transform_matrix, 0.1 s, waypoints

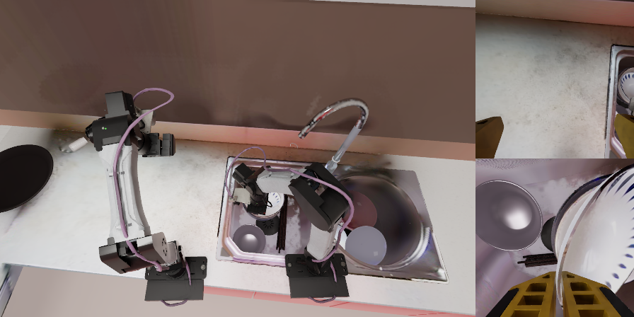R 215 -52 201, 4 -4 -100, 97 -25 5, 4. L 276 272 521, 47 -2 -88, 1 -100 2, 94. Camera -169 27 1145, 54 -1 -84, -2 -100 -1
right matrix: 0.251 0.967 0.044 0.215 0.967 -0.250 -0.040 -0.052 -0.028 0.053 -0.998 0.201; gripper: 0.004
left matrix: 0.885 0.005 0.466 0.276 0.014 -1.000 -0.015 0.272 0.466 0.020 -0.885 0.521; gripper: 0.094

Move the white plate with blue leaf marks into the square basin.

right matrix: 0.271 0.962 0.043 0.217 0.961 -0.268 -0.069 -0.060 -0.055 0.060 -0.997 0.177; gripper: 0.000
